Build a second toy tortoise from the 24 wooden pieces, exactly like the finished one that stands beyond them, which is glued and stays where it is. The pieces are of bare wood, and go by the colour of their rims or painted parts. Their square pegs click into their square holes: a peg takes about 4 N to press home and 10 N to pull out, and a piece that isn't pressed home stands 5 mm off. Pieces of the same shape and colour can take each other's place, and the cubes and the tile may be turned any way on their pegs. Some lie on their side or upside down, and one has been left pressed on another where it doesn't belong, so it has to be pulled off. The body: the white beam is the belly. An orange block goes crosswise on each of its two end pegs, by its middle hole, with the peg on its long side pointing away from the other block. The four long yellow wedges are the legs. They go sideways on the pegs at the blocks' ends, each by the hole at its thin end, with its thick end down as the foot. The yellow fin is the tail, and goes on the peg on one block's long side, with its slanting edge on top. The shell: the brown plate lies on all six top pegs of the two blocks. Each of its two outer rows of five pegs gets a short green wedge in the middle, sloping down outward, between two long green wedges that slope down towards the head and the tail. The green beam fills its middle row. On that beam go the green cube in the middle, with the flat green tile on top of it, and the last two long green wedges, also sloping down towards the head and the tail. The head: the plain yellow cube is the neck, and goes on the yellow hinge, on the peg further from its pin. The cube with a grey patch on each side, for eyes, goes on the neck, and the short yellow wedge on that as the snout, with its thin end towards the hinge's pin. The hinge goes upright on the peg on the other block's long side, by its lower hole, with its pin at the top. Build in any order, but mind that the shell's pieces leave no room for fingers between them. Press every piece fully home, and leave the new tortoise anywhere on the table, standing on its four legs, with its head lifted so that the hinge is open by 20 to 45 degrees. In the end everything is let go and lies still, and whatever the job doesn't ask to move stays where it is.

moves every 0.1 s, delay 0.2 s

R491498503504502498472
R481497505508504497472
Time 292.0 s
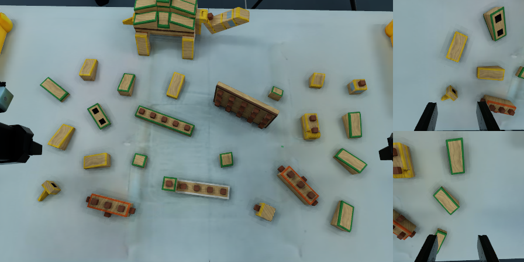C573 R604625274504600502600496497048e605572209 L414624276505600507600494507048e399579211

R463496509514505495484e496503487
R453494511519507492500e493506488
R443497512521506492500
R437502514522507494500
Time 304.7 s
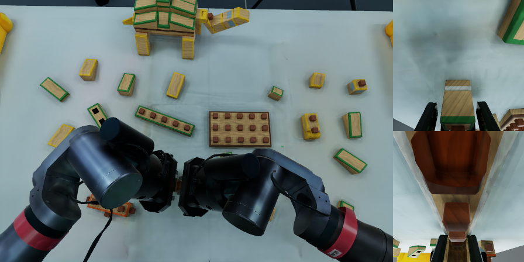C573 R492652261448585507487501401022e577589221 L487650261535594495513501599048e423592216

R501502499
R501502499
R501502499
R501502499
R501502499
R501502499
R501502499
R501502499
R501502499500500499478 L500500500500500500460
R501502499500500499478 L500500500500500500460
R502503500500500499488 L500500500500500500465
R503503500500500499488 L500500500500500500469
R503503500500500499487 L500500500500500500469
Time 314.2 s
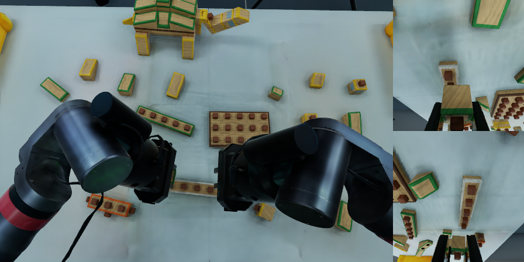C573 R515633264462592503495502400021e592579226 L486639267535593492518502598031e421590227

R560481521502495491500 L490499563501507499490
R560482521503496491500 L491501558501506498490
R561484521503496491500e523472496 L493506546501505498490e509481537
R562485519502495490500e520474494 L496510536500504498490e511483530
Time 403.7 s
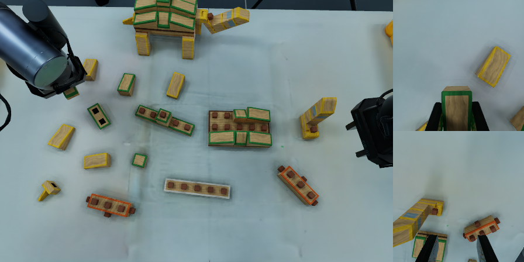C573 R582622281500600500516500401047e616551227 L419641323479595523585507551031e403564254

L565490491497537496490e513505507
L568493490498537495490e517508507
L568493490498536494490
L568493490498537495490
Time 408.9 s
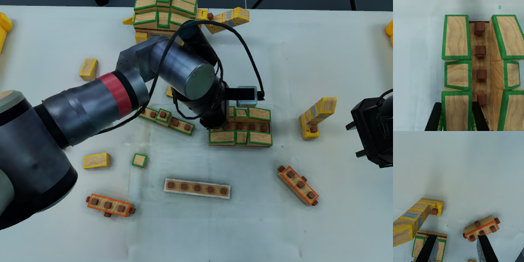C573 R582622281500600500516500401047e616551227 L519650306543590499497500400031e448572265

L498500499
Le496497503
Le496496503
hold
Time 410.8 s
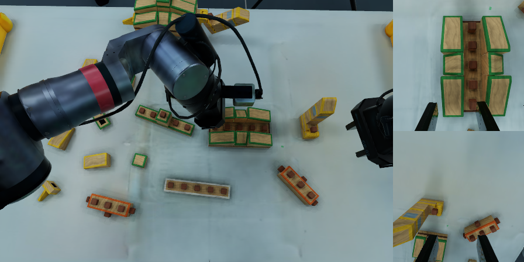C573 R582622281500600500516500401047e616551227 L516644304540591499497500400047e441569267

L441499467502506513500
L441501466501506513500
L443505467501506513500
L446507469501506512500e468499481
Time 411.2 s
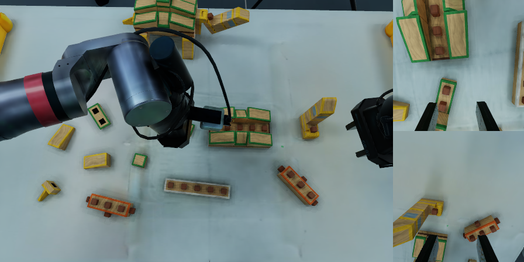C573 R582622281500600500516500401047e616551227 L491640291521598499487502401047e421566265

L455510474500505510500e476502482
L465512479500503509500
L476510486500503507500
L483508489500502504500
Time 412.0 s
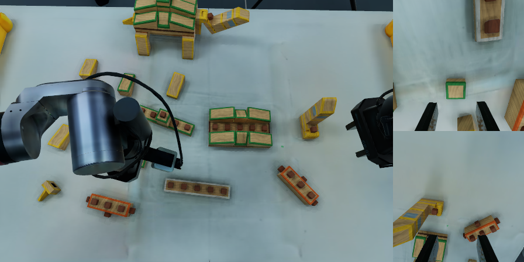C573 R582622281500600500516500401047e616551227 L465645276500600500477500403047e406565257

hold
L500508501
L500515502500501500500
L500521500
L500523501
L500519499
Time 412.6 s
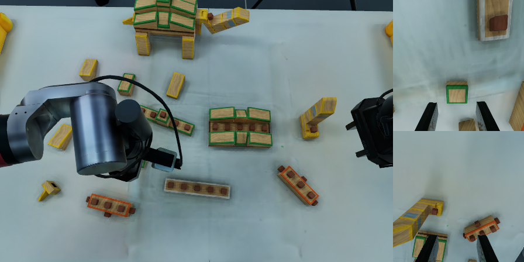C573 R582622281500600500516500401047e616551227 L465649277500600500477500403047e407566256

L501513499
L502507499
L501503500
hold
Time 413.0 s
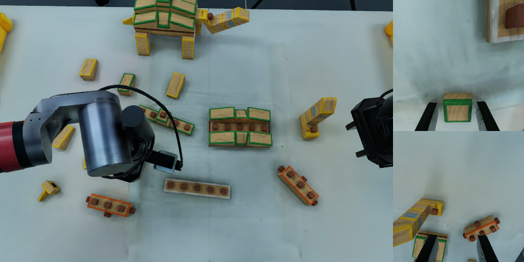C573 R582622281500600500516500401047e616551227 L465656277500600500477500403047e409568255

hold
hold
L501500500500501500460
L501500500500501500460
L501500500500500500466
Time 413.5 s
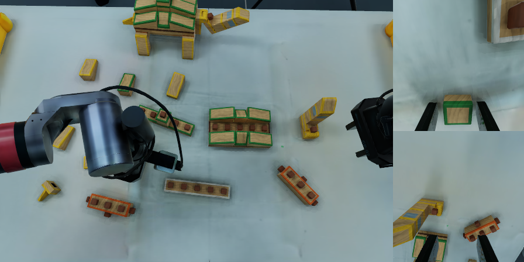C573 R582622281500600500516500401047e616551227 L465656277500600500476500403040e409569255

L500500500500500500470
L500500500500500500470
L500500500500500500470
hold
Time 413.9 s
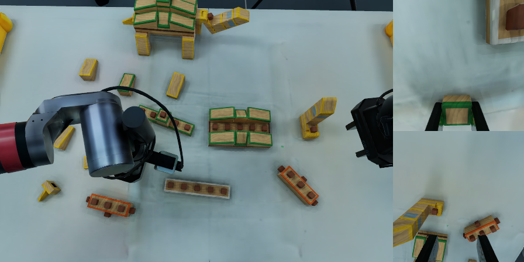C573 R582622281500600500516500401047e616551227 L465656277500600500476500403030e409569256

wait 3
L500491500
L500481500
L503472508501501500490
L506467514
L516468530501504500490
L523471542501506499490
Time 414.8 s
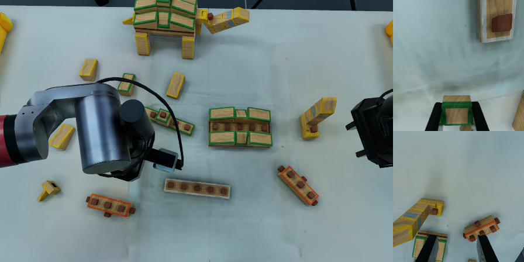C573 R582622281500600500516500401047e616551227 L466648278500600499475499403030e409566258

L528475548501505499490
L527479546500504499490
L523489538500504499490
L519497532501504500490
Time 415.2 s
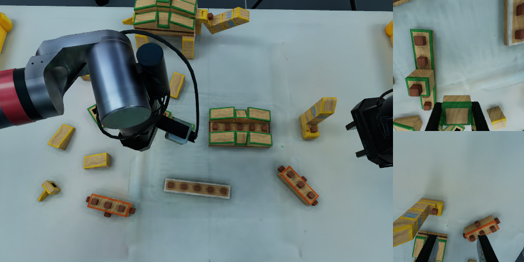C573 R582622281500600500516500401047e616551227 L474638293500600499468499405030e417562266

L511506516
L505511505
L500509500
L500504499
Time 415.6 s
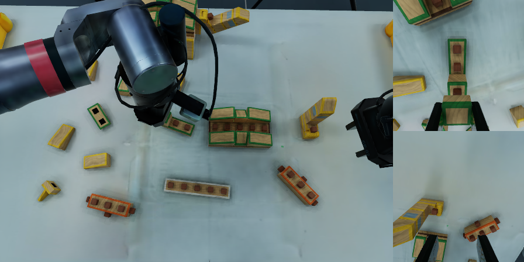C573 R582622281500600500516500401047e616551227 L481637304500600500464500407030e427560271

hold
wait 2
L499503499
L497506499500500499490
L497507499
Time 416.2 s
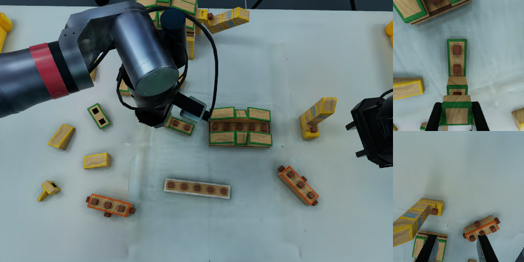C573 R582622281500600500516500401047e616551227 L481639304500600500464500407031e427561270

L497506500
L498504500
L500504500
L500503499
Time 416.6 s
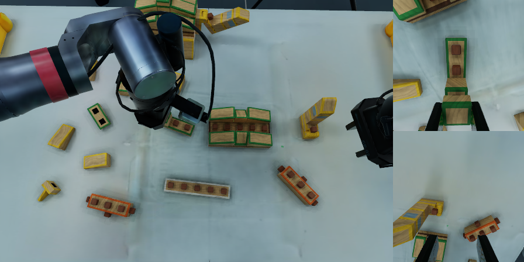C573 R582622281500600500516500401047e616551227 L480641304501600500464500407031e427562270

Le500496502
Le499496503
hold
hold
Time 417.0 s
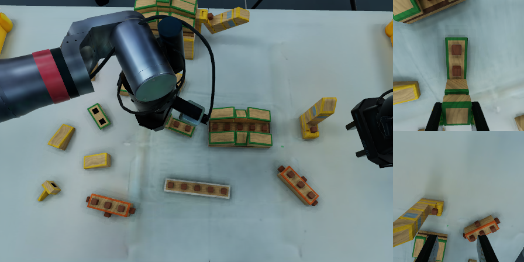C573 R582622281500600500516500401047e616551227 L480643303501600500464500407031e427562270

hold
L500502501
L500505501
L500506501
L501507500
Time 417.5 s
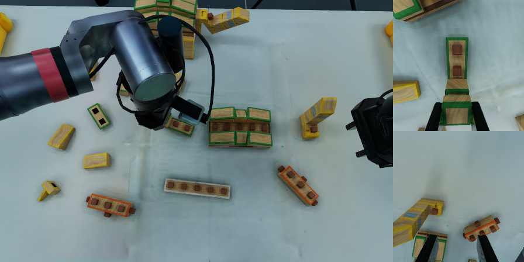C573 R582622281500600500516500401047e616551227 L480643304501600500464500407031e427562270

L500505499
L500503498
L500501498
L500500498
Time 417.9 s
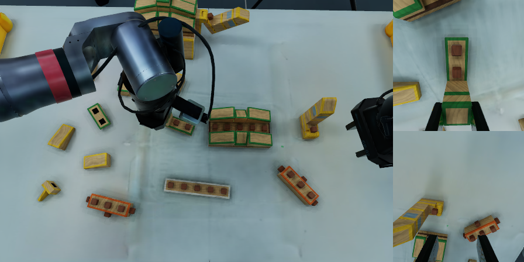C573 R582622281500600500516500401047e616551227 L480644304501600500464501407031e428562270

hold
Le499495503
Le499495503
hold
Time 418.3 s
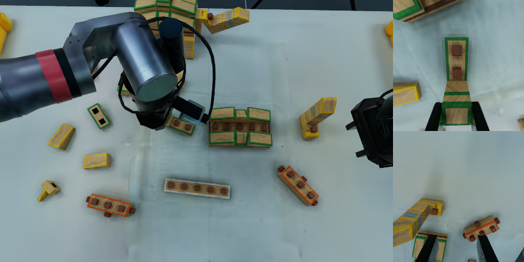C573 R582622281500600500516500401047e616551227 L480644304501600500464500407031e428562270

hold
hold
L500500500499500500517
L499500500499500500517
L500500500500500500515
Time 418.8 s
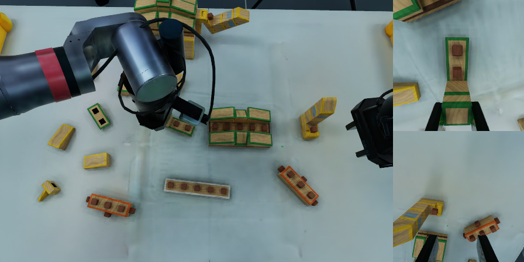C573 R582622281500600500516500401047e616551227 L480644304501600500464500407031e428561271

hold
hold
hold
hold
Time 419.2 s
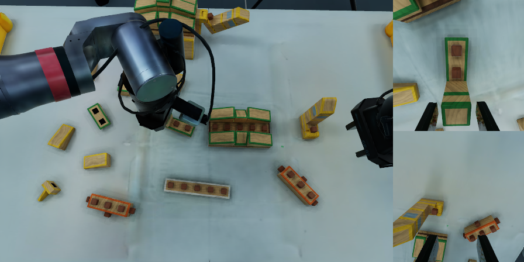C573 R582622281500600500516500401047e616551227 L480644303501600499464500407046e428561271

L499490501
L499481501500498500500
L494476508502485499500
L489476513503474499500
L482480517503467499500
L481484517503464498500
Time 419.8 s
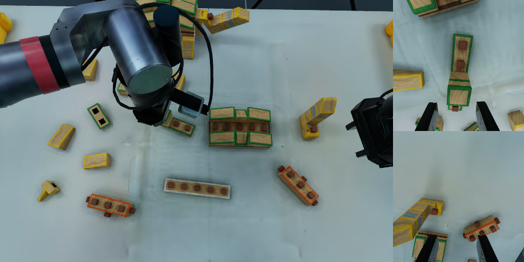C573 R582622281500600500516500401047e616551227 L479637305501600501478501403047e425558271

L479492519503463497500
L478499520503464497500
L476504520502463497500
L476505520502463497500
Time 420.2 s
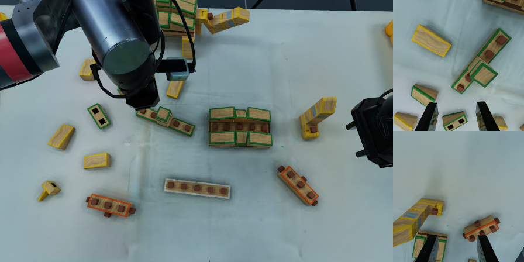C573 R582622281500600500516500401047e616551227 L471632313502600506530505405047e419557270

L477507521503463496500e497512491
L477509520503463496500e499514491
L481517515502464495500
L484521515502467495500
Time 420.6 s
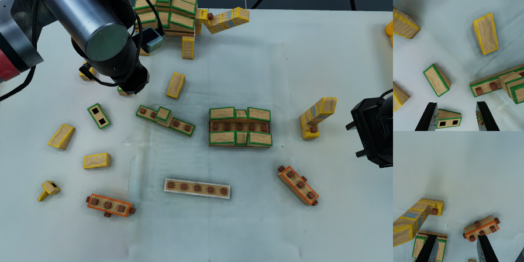C573 R582622281500600500516500401047e616551227 L462633321502599512570506429047e417559268

L487522511501473496500
L490519508501477496500
L494514505501484497500
L496510503501490498500
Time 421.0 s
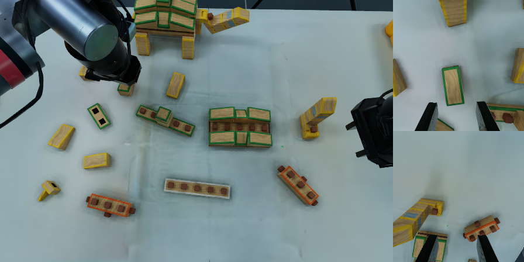C573 R582622281500600500516500401047e616551227 L455641328502599516597502474047e419564266

L500505502500495499500
L501503500
hold
hold
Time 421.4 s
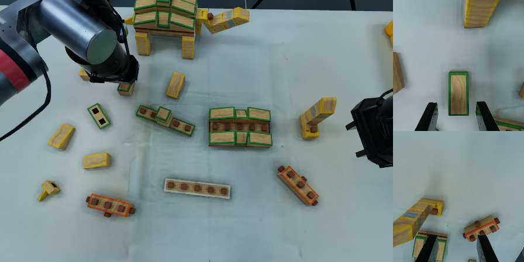C573 R582622281500600500516500401047e616551227 L453645330502599517599500487047e420565265

hold
L502507501
L502514502
L502520502
L501522501
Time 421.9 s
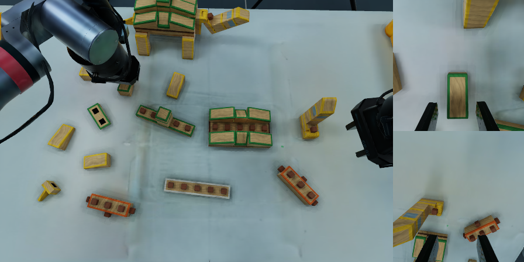C573 R582622281500600500516500401047e616551227 L453646330502598517599500487047e422566265

L501518500
L501514500
L501507501
L501503500
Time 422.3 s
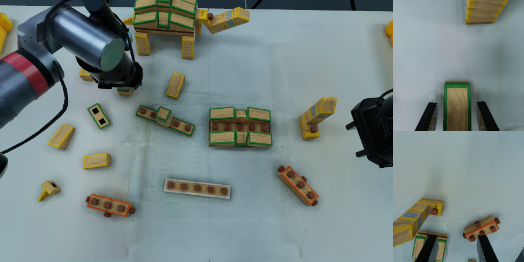C573 R582622281500600500516500401047e616551227 L453654331503599517599500487047e426568265

L501500500
hold
hold
hold
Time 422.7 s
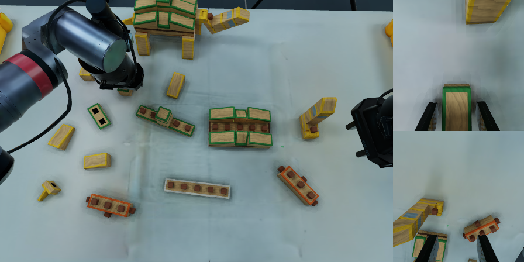C573 R582622281500600500516500401047e616551227 L454655331502599517599500487047e428568266

hold
L500500499500501500460
L499500499500501500460
L498501500500500500466
L499501500500500500469
L499501500500500500469
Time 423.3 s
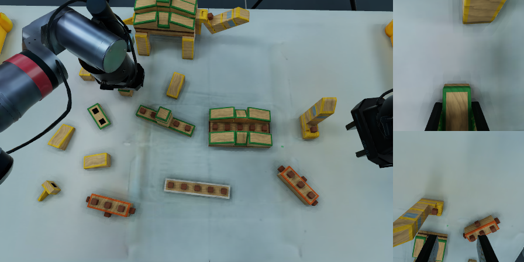C573 R582622281500600500516500401047e616551227 L454655331503598517599500486031e428568266

L499501500500500500469
L499500500
L499500500
L500501499
L500501500
L500491500
L499481500
L503473497500493500490
L506470493499486500490
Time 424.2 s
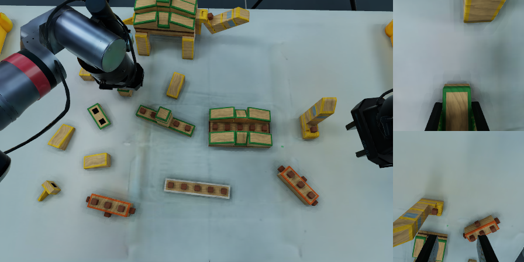C573 R582622281500600500516500401047e616551227 L454653330502599517599500486031e426568266

L513472487499476499490
L516475483499468499490
L521480478499466499490
L524482476500465500490
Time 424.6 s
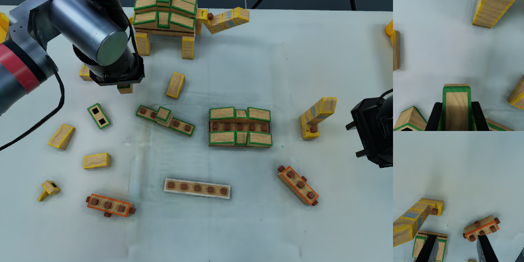C573 R582622281500600500516500401047e616551227 L456642326498599515599500516031e422566265

L526483474500465500490
L526483475500465500490
L523488478501467500490
L521492480502469500490
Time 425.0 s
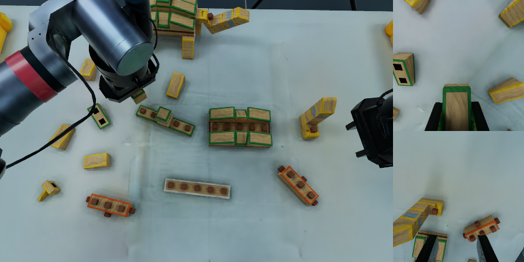C573 R582622281500600500516500401047e616551227 L464635316489599511576501565031e425570264

L516497483502475500490
L514500487501480500490
L508507493500489500490
L505512498500497500490e500497503
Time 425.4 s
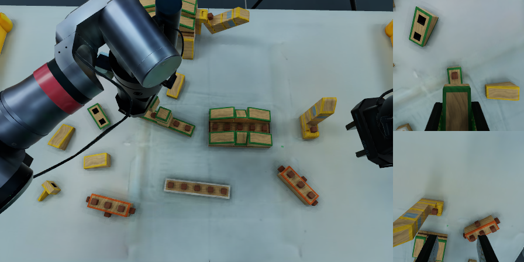C573 R582622281500600500516500401047e616551227 L470633308484598507542500591031e431573262

L501508499e497495504
hold
L500498502
L501498501
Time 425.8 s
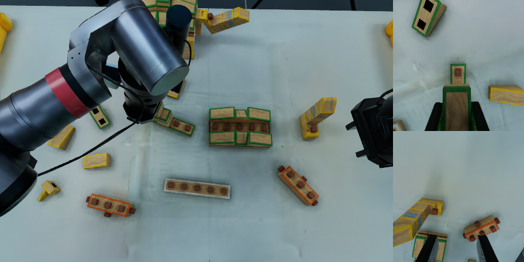C573 R582622281500600500516500401047e616551227 L472636306483598506536500593031e432573262

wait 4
L493502503
L486504506500501500490
L488512504
L494519501
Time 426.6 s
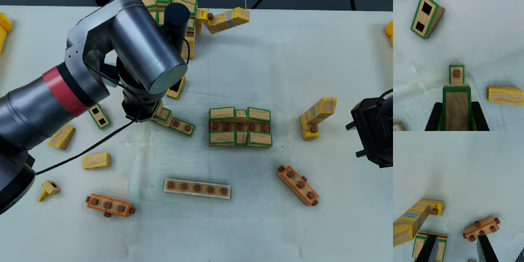C573 R582622281500600500516500401047e616551227 L471636308484598507537500593031e432573262

L499521499e501500500
L502520498e502500501
L500516500
L500513499
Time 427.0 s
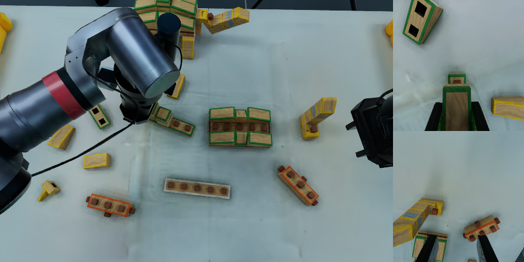C573 R582622281500600500516500401047e616551227 L469643308484598507537500593031e431573262

L501508499
L501504498
L501501499
hold
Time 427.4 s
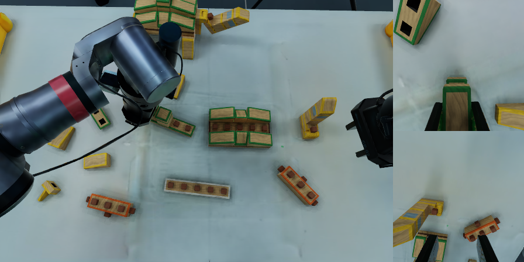C573 R582622281500600500516500401047e616551227 L468646308484598507537500593031e432574262

hold
L501501499
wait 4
L501502499
L501503499
L500504499
L499504499
L499504499
L500504500
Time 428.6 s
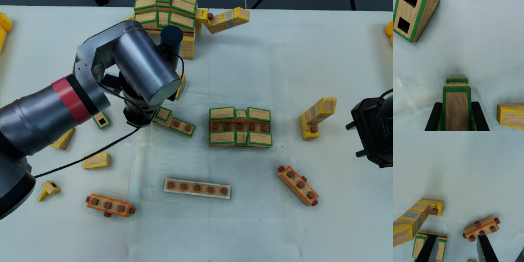C573 R582622281500600500516500401047e616551227 L469648308484598507537500593031e432574261

L499503500
hold
hold
hold
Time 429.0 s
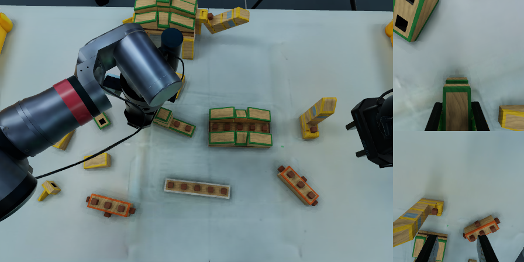C573 R582622281500600500516500401047e616551227 L469649308484598507537500593031e433575261

L499504500
L500507501
L500508500
L500508500
L500504500
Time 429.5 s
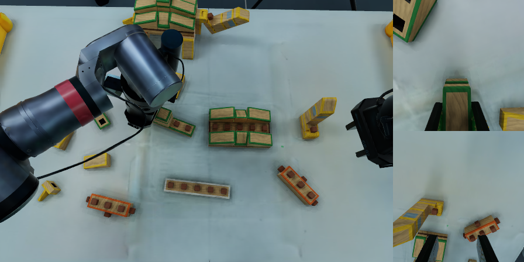C573 R582622281500600500516500401047e616551227 L469650308484598507537500593031e433575261

L500504500
L500502500
L500500500
hold
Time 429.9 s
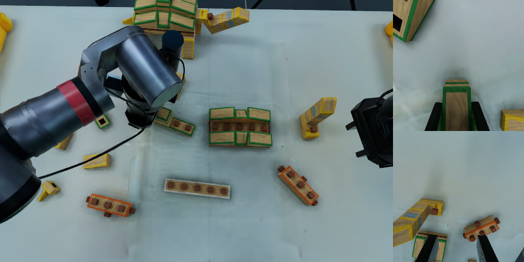C573 R582622281500600500516500401047e616551227 L469651308483598507537500593031e434575261

hold
hold
hold
L500501500501501500517
L500501500500501500517
L499500499500500500515
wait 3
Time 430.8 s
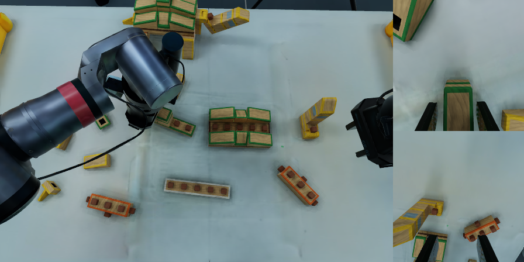C573 R582622281500600500516500401047e616551227 L469651308484598507538500593047e434575261

hold
L500489500
L501478499
L484473501498511498500
L465473503497521496500
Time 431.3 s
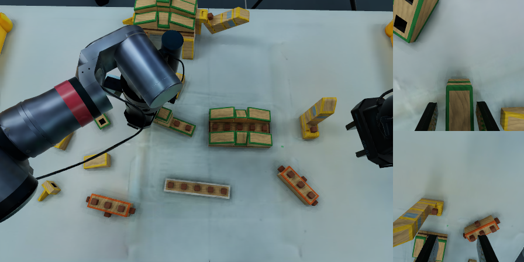C573 R582622281500600500516500401047e616551227 L469648308483598507538500593047e431574261

L442484503497524497500
L436494502497526496500
L440501501497523497500
L451504501498519497500
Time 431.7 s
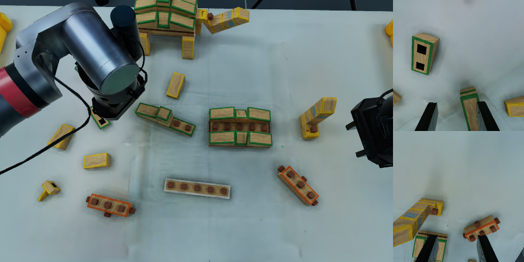C573 R582622281500600500516500401047e616551227 L454640309491599506565501576047e416569260

L468506500498514497500
L476506500499509499500
L490503500500504499500
L496501499
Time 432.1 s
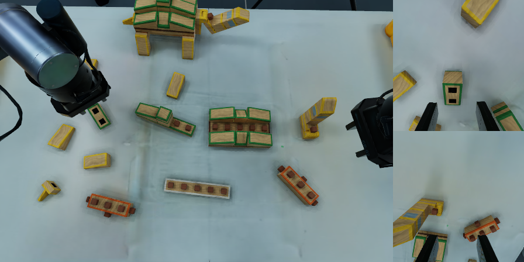C573 R582622281500600500516500401047e616551227 L437642310496600505583500556047e403564255

hold
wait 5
L500508501
L500515501
L501522499
